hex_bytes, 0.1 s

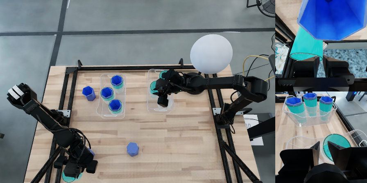R 92 898 430, -69 71 17, 19 -4 98, 21. L -294 920 0, -13 71 -70, 99 5 -13, 6. Camera 1018, -1 90 43, 100 1 0

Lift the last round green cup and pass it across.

8128017C5800800800B9C7C47FB7C17F7809806FFF
